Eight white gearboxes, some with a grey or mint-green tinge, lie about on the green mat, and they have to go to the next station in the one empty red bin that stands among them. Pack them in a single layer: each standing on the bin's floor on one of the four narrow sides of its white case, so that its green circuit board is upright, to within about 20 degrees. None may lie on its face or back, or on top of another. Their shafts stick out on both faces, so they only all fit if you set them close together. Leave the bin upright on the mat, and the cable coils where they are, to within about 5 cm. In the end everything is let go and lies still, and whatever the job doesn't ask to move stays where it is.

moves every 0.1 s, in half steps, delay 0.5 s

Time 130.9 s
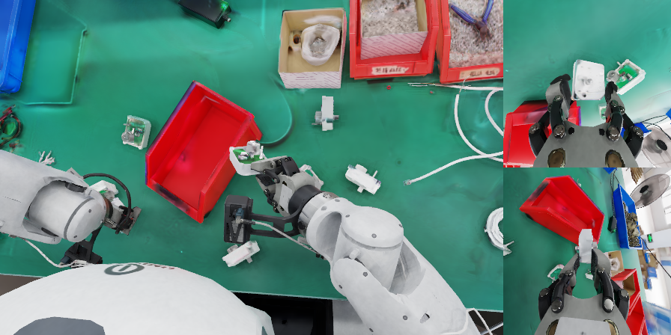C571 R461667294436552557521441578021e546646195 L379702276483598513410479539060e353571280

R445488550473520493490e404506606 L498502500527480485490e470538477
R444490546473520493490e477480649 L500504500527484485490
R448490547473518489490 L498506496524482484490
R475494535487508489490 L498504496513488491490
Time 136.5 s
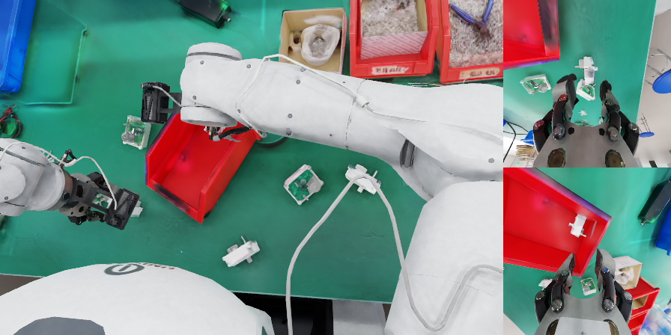C571 R440678326468591528509474596039e532610279 L380689279504600496463498407041e325573252

R551498507513466489500e536490480
R551500505511466487500e530488483
R549498505507466487500
R551500505507466485500
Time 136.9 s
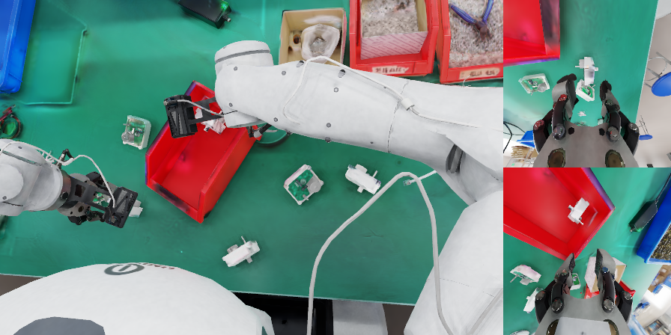C571 R449677327464589529483463592039e542606276 L380689279506600496464498407041e325573251

R553500509504468483500
R553502507502468482500
R551500509502468482500e503446506
R549502507500468482500e497436510
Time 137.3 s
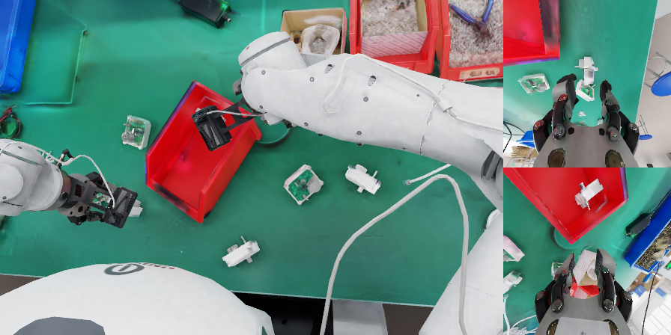C571 R459677327464589527457459580039e549603273 L380689279506600496465498407041e325573251

R553500511500468480500
R551502509496468480500
R547506507494468480500
R547508507494468480500e462432520
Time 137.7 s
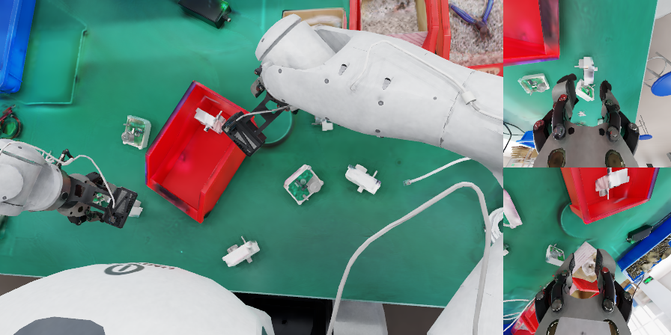C571 R468677328468593520434463565039e552598272 L380689279506600496465498407041e325573251

R545512508494468480500e452430523
R551512511494466479500
R531508509497482486500
R525510506495486488500
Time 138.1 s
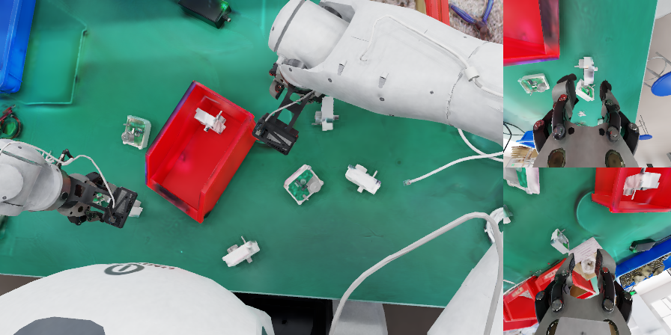C571 R478678328476597511416474547039e549588274 L380689279506600496465498407041e325573251

R522514502493480489500e459480514
R523516506495480488500e457480514
R517508504497488492500
R510508503497492494500
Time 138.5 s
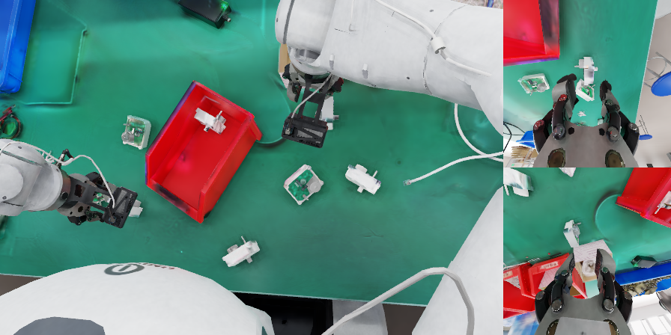C571 R486681329488599502405487527039e541577279 L380689279506600496465498407041e325573251

R508510501495490494500 Le505492506
R506514501495488494500 Le505492506
R508514501495488494500
R508514499495490494500
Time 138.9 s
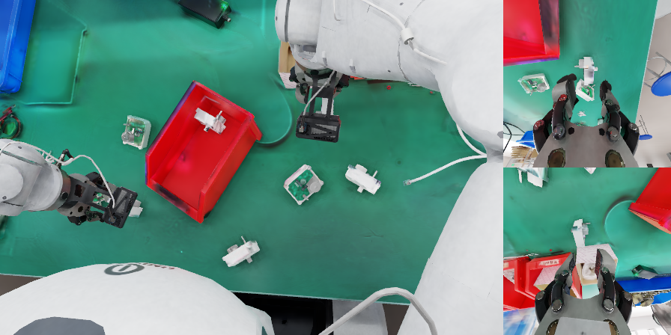C571 R489684329493600497401494516039e535575281 L380689279506600496465498407041e325573251

R508512499495490494500
R504508500498494496500
R502504502
hold
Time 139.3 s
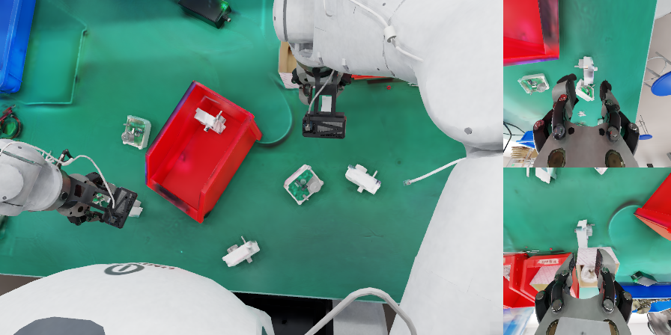C571 R490686329497600493400498508039e531575282 L380689279506600496464498407041e325573252

hold
hold
L500516500502502500500
L500534500502504500500
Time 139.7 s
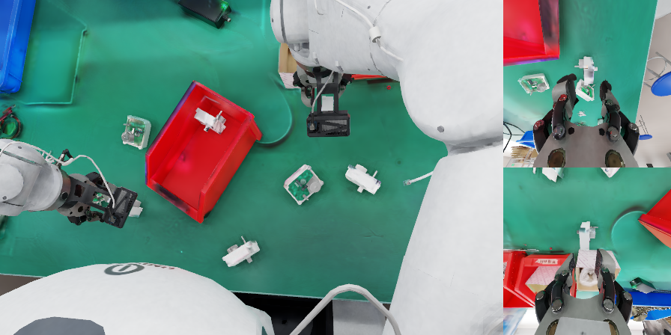C571 R491687329500600491400500503039e528576283 L380689279506600496465498407041e325573252

L499542494
L502542496
L502536496
L500532496
L500520496500502502460
L500508498500502502460
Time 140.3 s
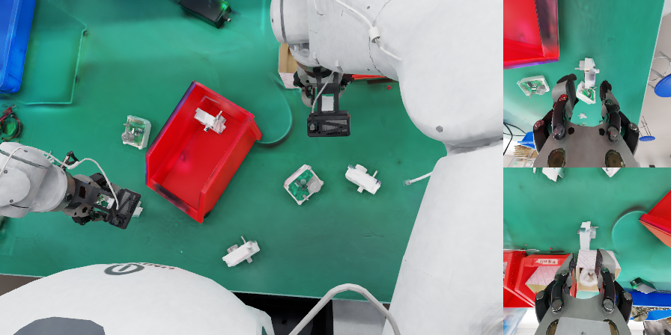C571 R491688329501600491400501503039e528576283 L380694279506600497463499407041e327574255

L502502500500500500473
L502502500500500500480
L502472500502502498480
L504442502504504498480e469486449
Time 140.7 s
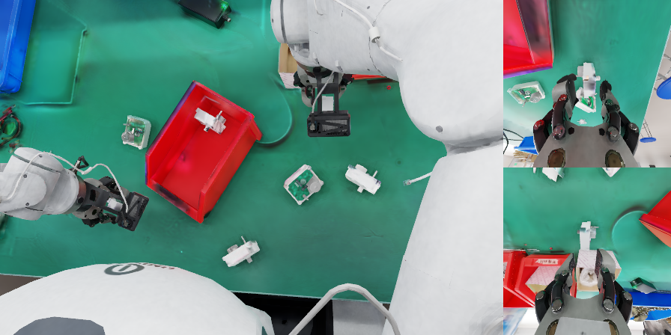C571 R491688329501600491400501503039e528576283 L380700279505600497463499407028e329576259

L517412512508506495490
L530398523511506493490
L544406538511508493490
L553420545511508493490
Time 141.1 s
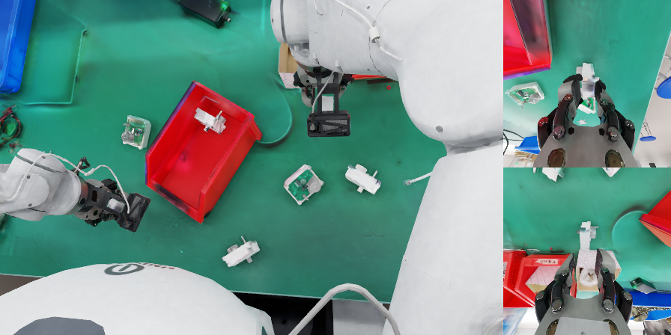C571 R491688329501600491400501503039e528576283 L380699278505600497462499407021e329576258

L553440547510508497490
L553456545508508497490
L533476529506506497490
L533482529506504497490
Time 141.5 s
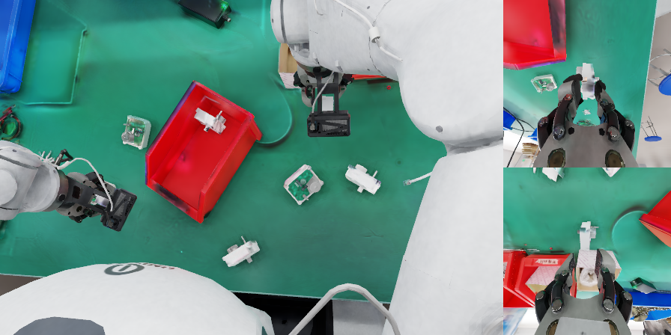C571 R491688329501600491400501503039e528576283 L385681281509600501459504409021e325572250

L544480534506504497490
L553482543508508497490
L554486543506508497490
L554490541506506497490
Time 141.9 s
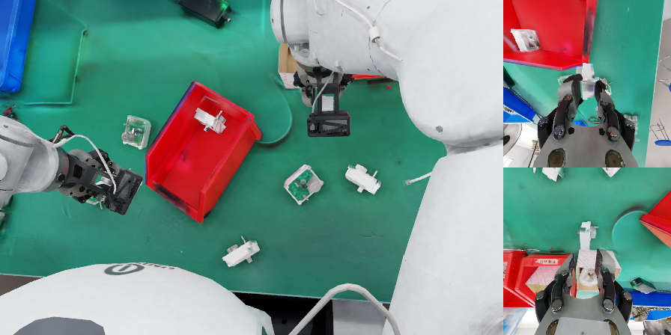C571 R491688329501600491400501503039e528576283 L394672289511599505455509411021e328567254

L554492543506506497490
L531498525
L528498521504502498490e516510519
L532500523504502498490e516510521
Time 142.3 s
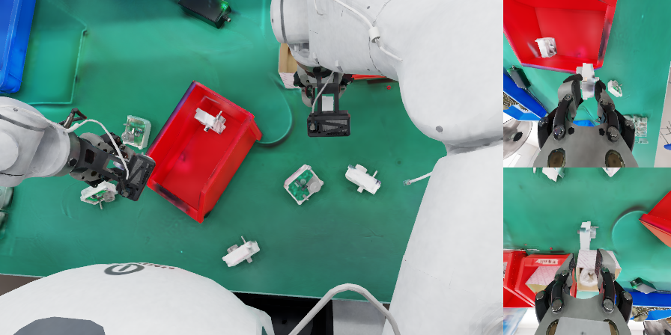C571 R491688329501600491400501503039e528576283 L402669296513599509452514413021e333564261

L535498525
L519500514502502500490
L515500513502502498490
L517500512
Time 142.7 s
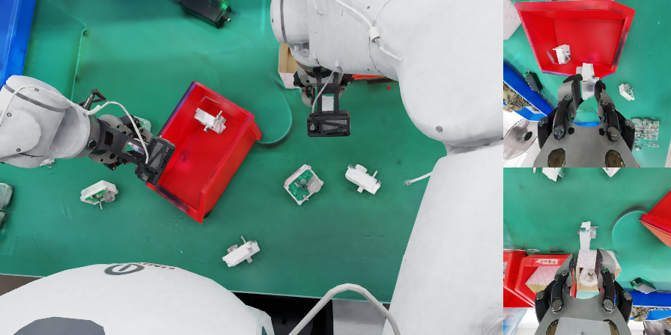C571 R491688329501600491400501503039e528576283 L411667303515598512450518415021e341562269

L518500514502502500490
L515500511
L511500509502502500490
L511500509
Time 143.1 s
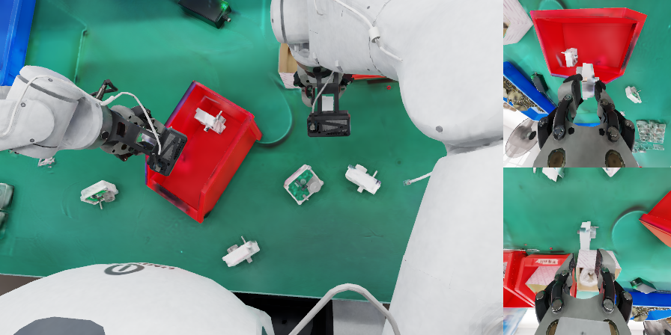C571 R491688329501600491400501503039e528576283 L416667306517598513449520416021e344563272

L513500507502502498490
L513500507
L507500505
L504500504
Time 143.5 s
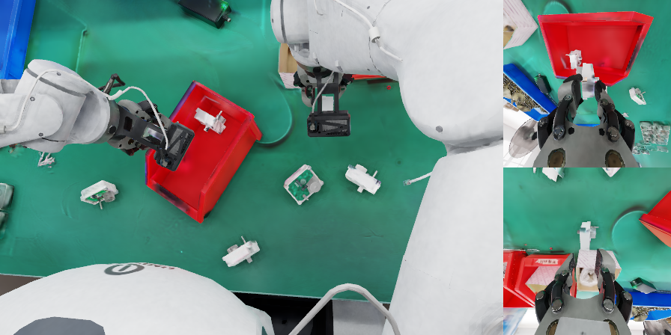C571 R491688329501600491400501503039e528576283 L419667309517598514448520417021e346563274

hold
hold
hold
hold
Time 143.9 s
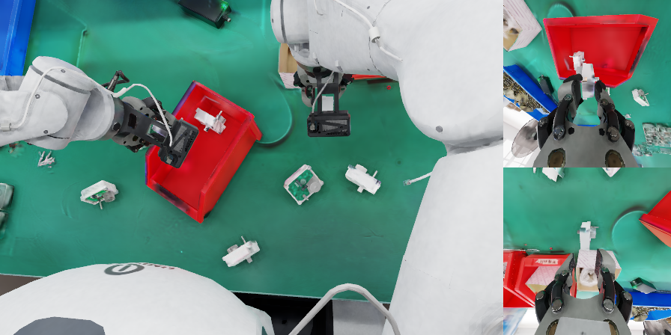C571 R491688329501600491400501503039e528576283 L421667310518597514448522417021e348563275

L505524506491500511490
L507546511482498520490
R502516500 L506558516482500520490
R502532498 L498558518485500516490
R502542496 L495560513489500509490
R502542496 L495560509493500507490
R502536496 L494562501496500504490
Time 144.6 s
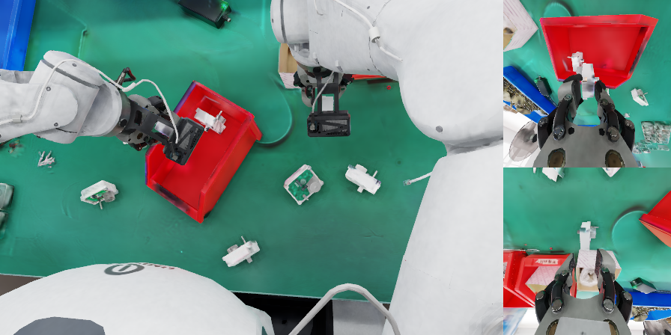C571 R491688329501600491400501503039e528577283 L422671311511599508447512416021e353565279

R502530496 L496562498
R500518498500500500461 L498562496
R500510500500500500461 L498562498
R500502500500500500475 L500546502
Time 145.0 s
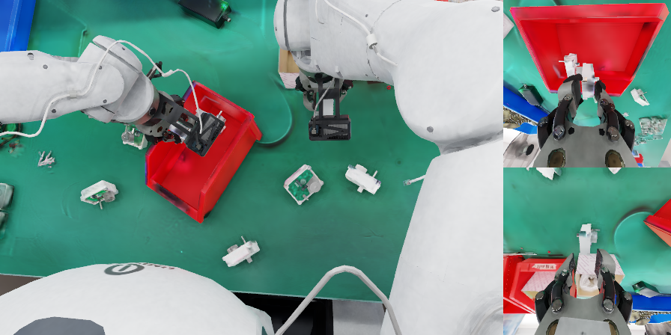C571 R492693329500600491400501503039e528580284 L422681314504600501447503416021e363570285

R500502498500500500481 L503528508
R498478498502506504481 L505514512
R496456498505514508481 L505508508
R492440503509524511490 L502506504500500500514
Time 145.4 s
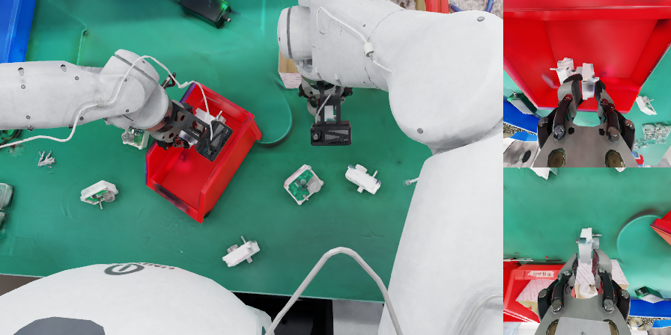C571 R492698328501600491400501504020e527583284 L422695314503600500446502416021e366578287

R488438501512532515490 L500504500500500500513
R483440496510534519490 L498476500500500500511
R479440494510532519490 L500448500
R471444493508532519490 L494422501494496503500
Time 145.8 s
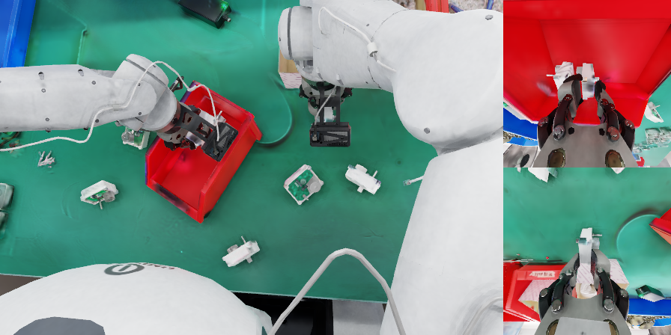C571 R492696328499600492400500507020e529582283 L423698316503600500447501415021e369581288

R465446491506534520490 L487414495488492505500
R459452488506534520490e530484479 L469430493483486510500
R454458484504534520490e520480482 L454452486477482514500
R454462482502532518490 L438472484476480518507e516466498
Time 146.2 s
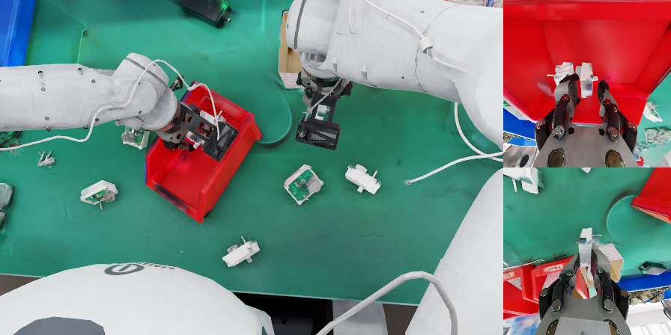C571 R490685328488599501405489529020e541577279 L423696315503600499447501415033e368580288

R450464485502532518490 L434480482476478518507e518470498
R442470482500534518490 L430486481480478520505
R442476478498534518490e498492500 L430490479482480520500
R439480476496534519490e490494505 L431494475484480518500
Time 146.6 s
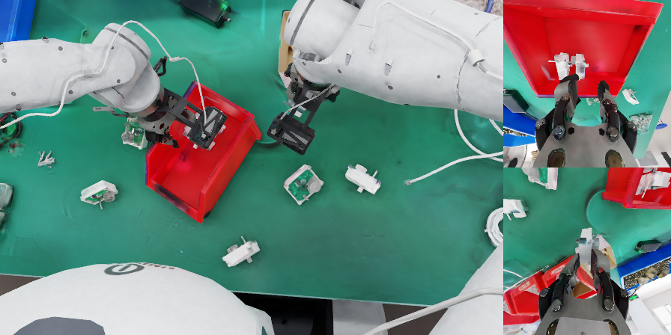C571 R482676326476597509418475551020e549576274 L419682312499599487454488412033e367571287

R442484478493532515490 L429496477488480517500
R438486478491532513490 L429496475492480517500
R437490476489534513490 L431496475493480515500
R437492474489534511490 L433498472499480512500e454494482
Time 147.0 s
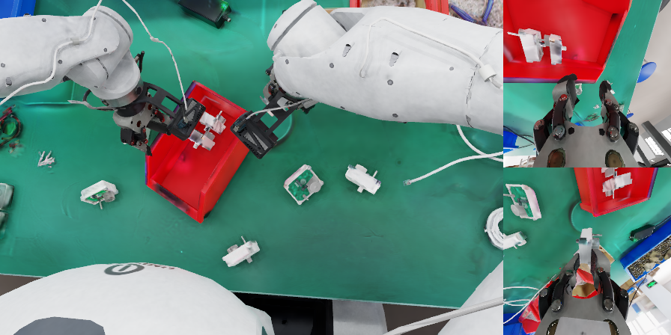C571 R470669322466592518441465572020e551576272 L405678306489594467474465410040e369565286

R437494474487532509490 L431498473503480512500e441496476
R435496474485532508490e464526524 L437498470505480508500
R436496478485534508490e462530524 L437498472509480505500
R436498478484534506490 L435500470514480503500
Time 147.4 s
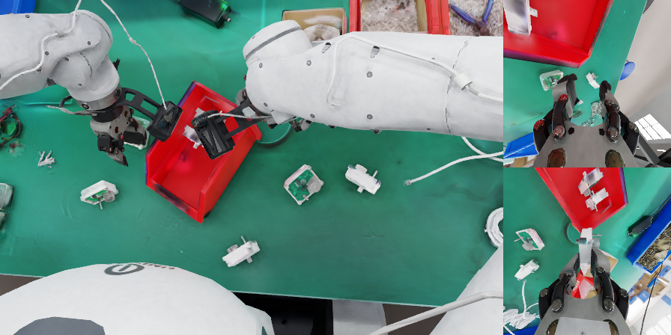C571 R460666319463590521462464585020e548576274 L393678302485590459489457410040e368563285

R438498478484532504490 L437502470516480502500
R438498478484532502490 L439504468520480498500
R440498478484534500490 L441508470524480496500e403508413
R440498478484534498490 L445516469525478493500e400524401
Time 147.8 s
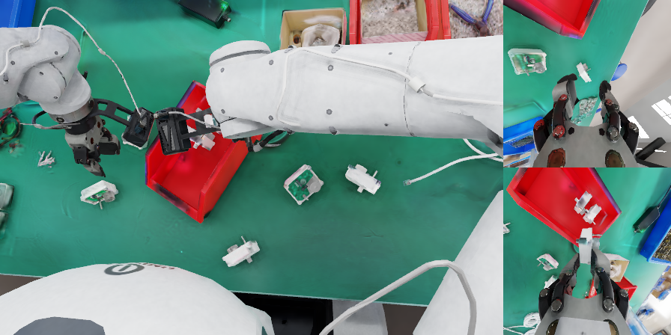C571 R448666314463590522487472595020e541579278 L380678297485590460505460409040e357561280

R442498480484532498490e437530514 L451522471525478491500
R461496488490518499490e463524508 L472514479513486493500
R465498489490516499490 L482518486513488493500
R467498491490522497490 L479524494520488494500
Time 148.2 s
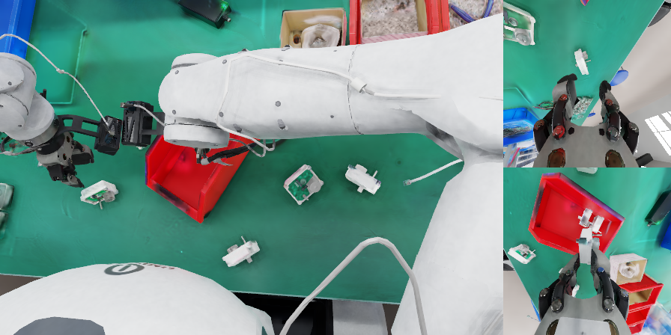C571 R437666310467592520513483598020e531583283 L367679292489595471518473405040e343559268

R463496488492520499490 L480528482515486492500
R477498492494512499490 L489516489510492495500
R481498496496510498490 L495514494508494495500
R482498498496512498490 L498516500510494495500
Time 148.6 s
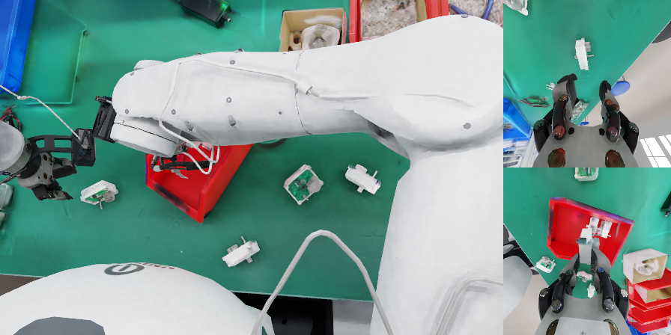C571 R428666306473595516531492595020e520587286 L358682288495599485529486405040e327564252

R479498494496510498490 L498518496508494495500
R483498496496510498490 L500514496508494495500
R485498495496508498490 L500512498506494497500
R486498497496508498490 L500514498506494497500
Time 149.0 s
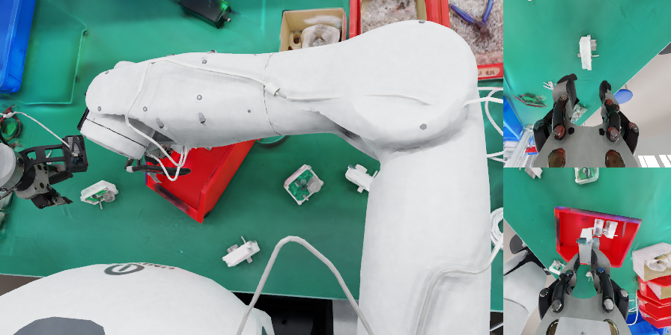C571 R423666304477596514542497591020e513588286 L354686286500600494535495407040e321570241

R486498497498508498490 L498514498506496497500e491526471
R488498497498506500490 L499512494504496498500e491528469
R494498497 L502506496
hold
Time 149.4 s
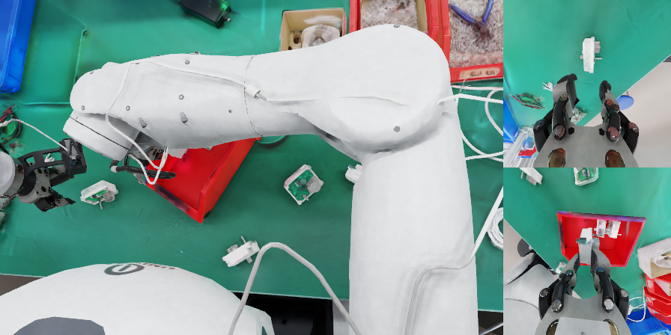C571 R420666303480597512549499587020e509589286 L353690286503600500539499408040e319574236

hold
hold
hold
hold
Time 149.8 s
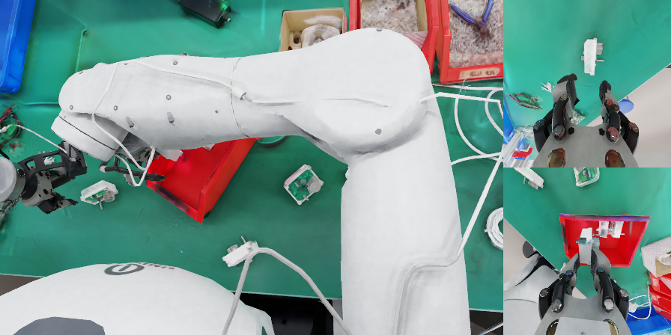C571 R418666302481598511552500585020e506589286 L353692286504600504542502409040e318578232

hold
R496522504495504494490
R495546509491506489490
R491560509488504485490
R485560510490502485490
R487558507493502489490
R490558505495500492490
R498560504
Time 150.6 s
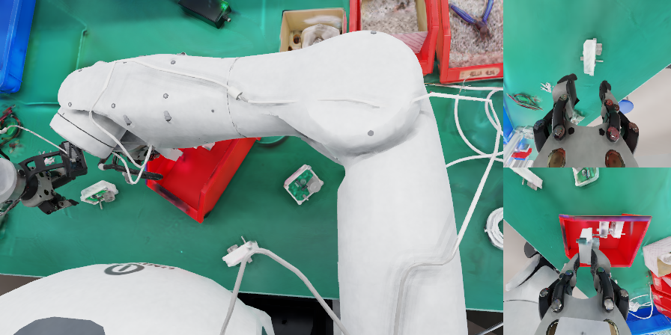C571 R417670303484598509554501584020e502591286 L353692286504600504542502409040e318578232

R498562502
R500562500
R500562498
R504544504 L513514505500502498500
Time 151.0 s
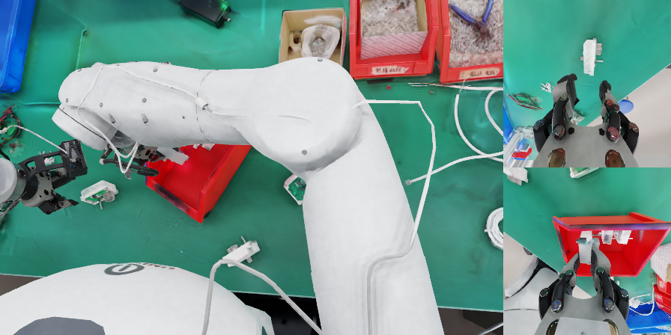C571 R415680305492600503555502583020e493596284 L353692286504600504542502409040e318578232

R509526509 L523528510
R507512513 L517540506
R505510510 L512544501
R503508508500500500514e504514498 L506542497
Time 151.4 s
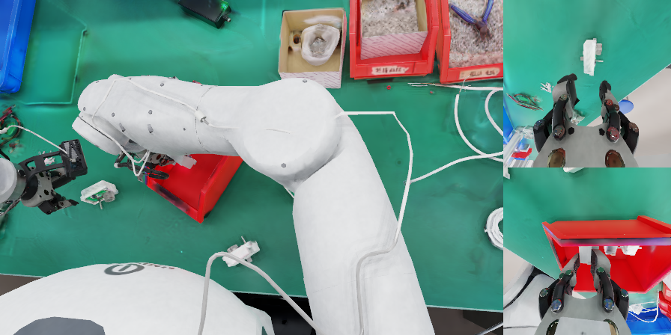C571 R414692305493600503555502583020e490602282 L353692286504600504542502409040e318578233

R502506504500500500514e504514498 L502536498
R500478500500502500512 L498522498500502500460
R500452500 L498510500500502500460
R508432501 L498502500500500500474
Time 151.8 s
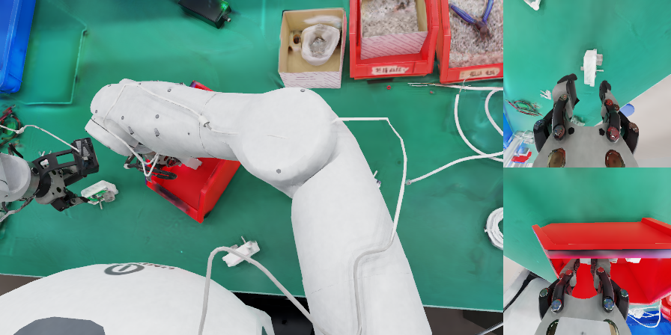C571 R415697306493600503555502583020e489605281 L357697288505600505542502409040e322574244

R520428500 L500498500500500500480
R522436502 L500498500500500500480
R536456498502498500505 L500478500498492500480
R556470494500498500505 L502458500494486503490
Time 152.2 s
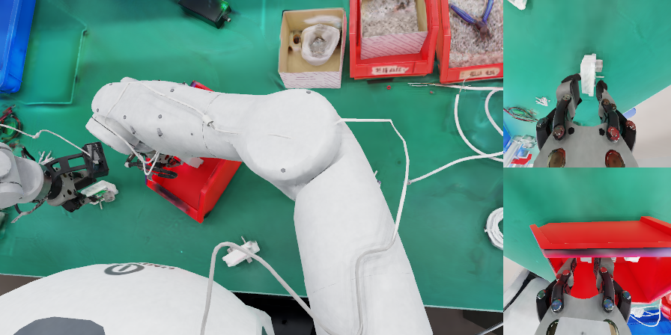C571 R416695306493600502556502583033e490606282 L358703288505600504541502409024e324575250

R568480493500498500505 L507450505492474503490
R568484493 L509452507492466503490e492500477
R565490491 L511454509492464505490e492502483
R565492491 L515456507492464503490
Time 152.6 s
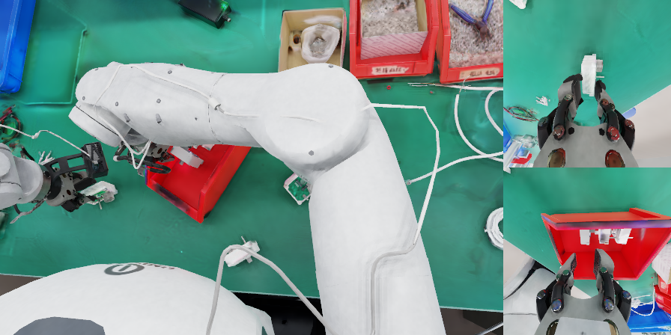C571 R419682306493600503556501583034e497599284 L357702287505600504542501409021e324575249

R567496491 L517456508492464505490
R568496493e560476494 L517458506493464507490
R568498493e558474492 L525460508495464507490
R568498493 L527462507497464506490
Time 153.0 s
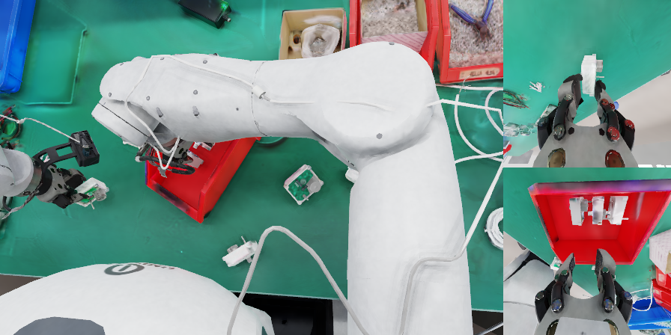C571 R434678304493600502555502584039e512595286 L358692286501600496562497422021e322573245

R567500491 L531464507497464506490
R567500491 L533466507497464508490
R567500491502498498500 L537470506499464508490
R565500491 L539474504499464506490e508502517
